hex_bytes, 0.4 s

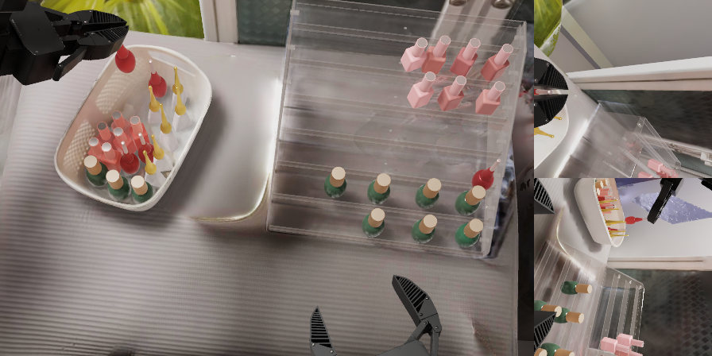R 98 879 178, -36 23 90, 93 0 37, 94. L -191 837 492, 72 54 43, 52 0 -86, 5. Camera 1026, 0 94 33, 100 0 0

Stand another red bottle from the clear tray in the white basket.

80080080080080080000957A7F79A8800800800FFF
